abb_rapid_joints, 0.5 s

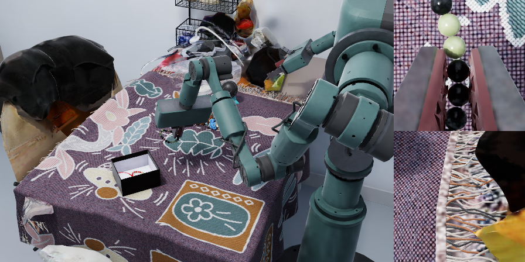R joints 68 -84 71 132 -20 -62 -157, 316 -422 124, 77 -1 -63, -2 -100 -2, 86. L joints -108 -118 133 -88 11 97 4, 483 52 101, 31 -24 -92, -74 -67 -8, 6. Camera -2 1049 876, 32 -76 -57, -92 -39 0
T_ROB_R: MoveAbsJ [67.8,-84.0,70.7,132.2,-19.7,-61.6,-157.0], vmax, fine, tool0;
T_ROB_R: g_MoveTo 86.0;
T_ROB_L: MoveAbsJ [-107.8,-118.4,133.1,-87.7,11.3,97.0,4.1], vmax, fine, tool0;
T_ROB_L: g_MoveTo 6.5;

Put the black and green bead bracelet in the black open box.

T_ROB_R: MoveAbsJ [67.3,-83.9,71.0,132.1,-19.6,-61.1,-157.1], vmax, fine, tool0;
T_ROB_L: MoveAbsJ [-111.9,-112.0,121.6,-90.2,10.4,98.6,4.0], vmax, fine, tool0;
T_ROB_L: g_MoveTo 0.0;
